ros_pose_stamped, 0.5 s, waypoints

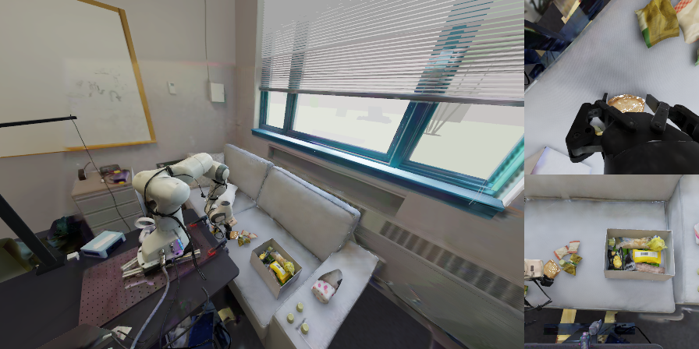R 402 157 9, 5 -2 -100, 66 75 2, 82. Camera -73 -677 1075, 62 64 -45, 74 -67 6
pose: {position: {x: 0.4018, y: 0.1570, z: 0.0089}, orientation: {x: 0.353, y: 0.935, z: -0.001, w: 0.028}}
gripper: {position: 0.0822}

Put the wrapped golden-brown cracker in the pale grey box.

pose: {position: {x: 0.4031, y: 0.1552, z: 0.0058}, orientation: {x: 0.353, y: 0.935, z: -0.007, w: 0.021}}
